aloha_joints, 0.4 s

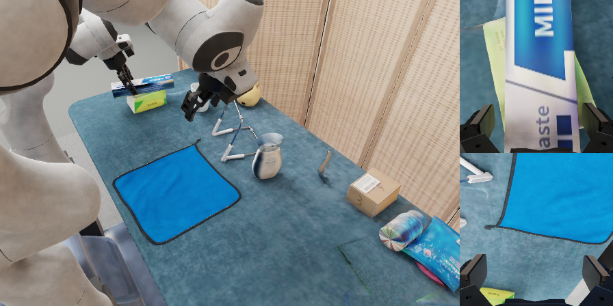R joints -87 19 112 -137 9 132 45, 416 9 249, -14 38 -91, -94 -34 1, 85. L joints 56 6 -19 -152 -56 165 57, 356 519 84, 34 -6 -94, -20 -98 0, 77. Camera 140 -627 698, 37 66 -65, 87 -49 0
[0.976, 0.109, -0.336, -2.653, -0.986, 2.877, 1.000, 0.91, -1.520, 0.324, 1.952, -2.391, 0.159, 2.298, 0.781, 1.00]

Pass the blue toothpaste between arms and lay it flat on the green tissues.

[0.983, -0.009, -0.317, -2.697, -0.891, 2.800, 0.908, 1.00, -1.520, 0.323, 1.952, -2.391, 0.159, 2.298, 0.780, 1.00]
